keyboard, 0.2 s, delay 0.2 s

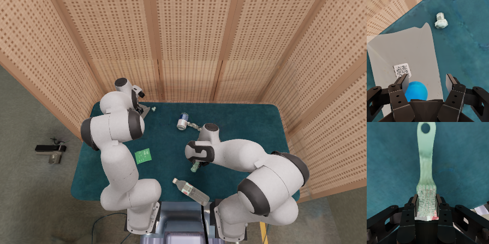R 103 1163 364, -15 95 -26, 85 -1 -53, 27. L -294 1155 731, 7 99 9, 80 0 -60, 61. Camera 1268, 2 87 49, 100 -2 0

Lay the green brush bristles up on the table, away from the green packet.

R> d25 s2 x27 L> d7 w4 i1 l1 x1
